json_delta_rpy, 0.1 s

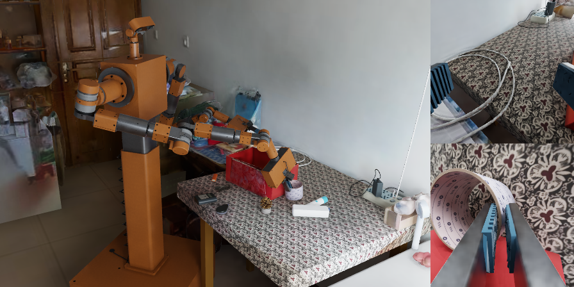R 708 8 62, 33 32 -89, -33 -84 -43, 7. L 470 396 141, 93 1 -37, 1 -100 -2, 88. Camera 995 -1672 873, -33 88 -34, 94 35 0

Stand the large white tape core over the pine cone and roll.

{"right": {"position": {"x": -0.3, "y": 0.7, "z": 4.6}, "rotation": {"roll": 0.0, "pitch": 0.1, "yaw": 0.1}, "grip": 0.00}}
